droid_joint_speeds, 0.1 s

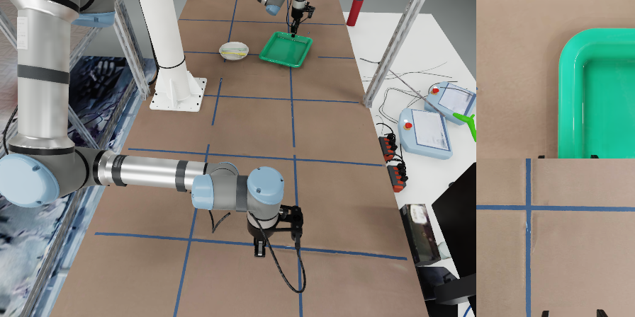R joints 90 -96 93 -87 130 2, 459 -855 197, 0 -8 -100, 0 -100 8, 47. L joints -62 -113 -65 -118 -129 -20, 628 587 40, 0 0 -100, -31 -95 -1, 46. Camera 435 -1116 982, -7 58 -81, 100 9 -2

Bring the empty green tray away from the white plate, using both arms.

[0.00, 0.00, 0.00, 0.00, 0.00, 0.00, 0.47, 0.01, -0.02, 0.04, -0.03, 0.00, -0.01, 0.48]
